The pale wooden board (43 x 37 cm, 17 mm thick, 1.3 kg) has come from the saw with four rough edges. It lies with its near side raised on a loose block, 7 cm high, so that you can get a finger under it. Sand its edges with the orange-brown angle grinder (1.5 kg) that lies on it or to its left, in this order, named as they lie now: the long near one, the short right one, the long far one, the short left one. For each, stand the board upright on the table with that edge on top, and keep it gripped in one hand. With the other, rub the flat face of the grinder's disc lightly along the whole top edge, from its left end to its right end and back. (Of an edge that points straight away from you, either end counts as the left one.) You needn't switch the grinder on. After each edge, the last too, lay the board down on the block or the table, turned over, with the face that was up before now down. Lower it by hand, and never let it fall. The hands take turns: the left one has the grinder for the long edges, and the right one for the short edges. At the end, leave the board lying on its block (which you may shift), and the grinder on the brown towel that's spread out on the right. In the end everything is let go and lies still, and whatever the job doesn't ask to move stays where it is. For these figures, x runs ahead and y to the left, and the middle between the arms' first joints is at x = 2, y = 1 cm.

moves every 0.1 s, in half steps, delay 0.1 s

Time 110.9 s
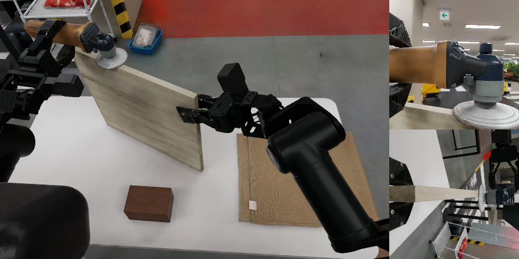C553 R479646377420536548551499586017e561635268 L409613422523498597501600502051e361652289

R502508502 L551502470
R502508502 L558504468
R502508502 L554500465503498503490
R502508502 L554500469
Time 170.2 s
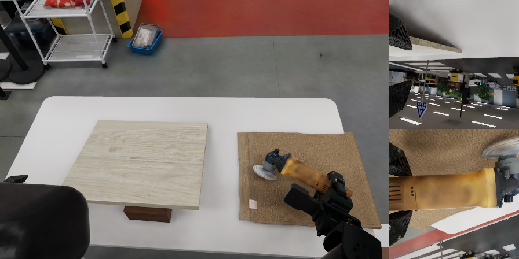C553 R585708350523560577545423546048e552643220 L370685347545520587502402522050e344637215

R510518506474500520490
R512518509472498521490
R512520509472498521490
R510522510472498521490
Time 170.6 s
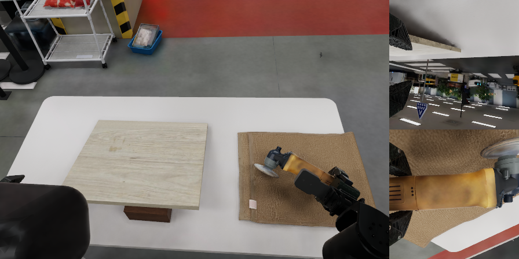C553 R586711352513574566554439558048e558641228 L370684346545520587502402522050e344636214

R510522508470498521490
R510524506470498521490
R507522505472498521490
R506516501482500512490
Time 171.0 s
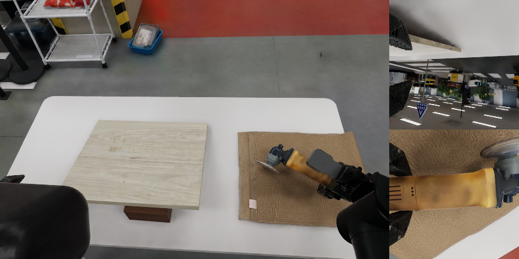C553 R588714355500587550560460569048e563638242 L370684346545520587502402522050e344636214

R504516499484500510490
R499522496477498516490
R499522496477498516490
R499520496477498516490
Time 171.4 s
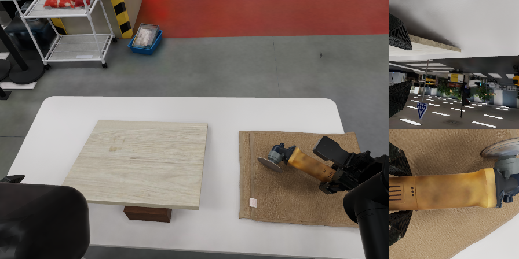C553 R589716356492592539562474574048e564636252 L370684346545521587502402522050e344636214

R499522494475498516490
R498518492482500512490
R496514491491500506490
R495512487495500505490
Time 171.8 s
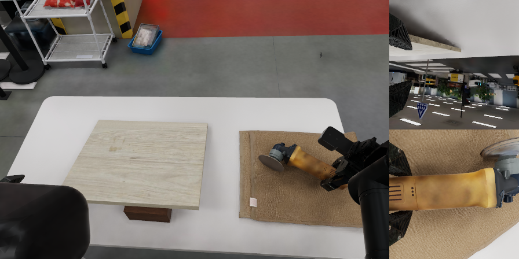C553 R590717358485594529563486577048e563635263 L370684346545521587502402522050e344636214

R493512487495500503490
R493512485495500503490
R493510485495500503490
R493510487495500503490
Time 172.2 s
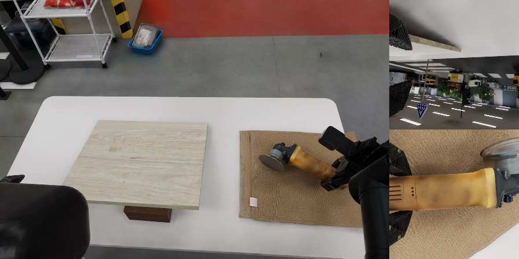C553 R590717357485595529563487577048e563635264 L370684346545521587502402522050e344636214

R496510491
R497506495
R497502497
hold
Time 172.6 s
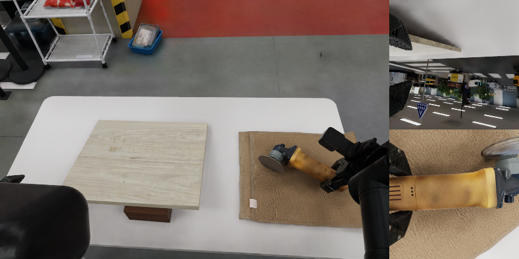C553 R589718356484595527563489577048e563635264 L370684346545521587502402522050e344636214

hold
R500502498500500500540
R500500500500500500540
R500500500500500500536
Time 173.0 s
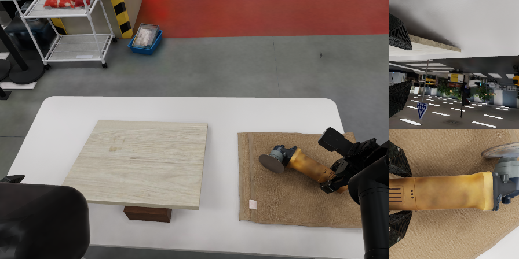C553 R589718356483595527563489577060e563635264 L370684346545521587502402522050e344636214

R502502498500500500519
R502504498500500500506
R502504498
R500504498
